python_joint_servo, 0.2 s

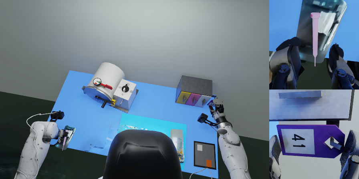R joints -66 -36 61 -61 -116 19 -20, 580 -475 120, 98 20 -7, 8 -6 100, 93. L joints 90 -41 -97 -106 39 7 -86, 341 440 63, 18 0 -98, 1 -100 0, 40. Camera 64 4 1167, 48 2 -87, 5 -100 1
right.servo_j([-1.146, -0.622, 1.058, -1.067, -2.018, 0.326, -0.341])
right.gripper.move(0.093)
left.servo_j([1.574, -0.718, -1.685, -1.845, 0.683, 0.129, -1.501])
left.gripper.move(0.040)

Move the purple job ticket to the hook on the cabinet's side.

right.servo_j([-1.146, -0.622, 1.055, -1.068, -2.019, 0.328, -0.342])
right.gripper.move(0.090)
